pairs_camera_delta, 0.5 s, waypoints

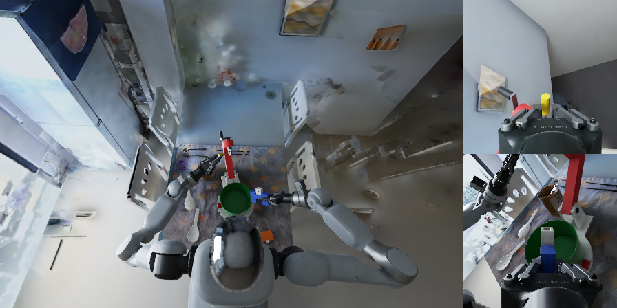R 163 228 1237, -76 9 65, 60 -27 75, 22. L -55 6 1242, 77 -63 -8, 58 75 -33, 14. Camera 1425, 2 -50 -87

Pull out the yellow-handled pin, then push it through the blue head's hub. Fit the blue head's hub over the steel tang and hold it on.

R: position x=-130 y=-137 z=+58 rotation rx=-11.8 ry=+0.3 rz=-2.3 grip=-22 | L: position x=+0 y=+0 z=+0 grip=-14
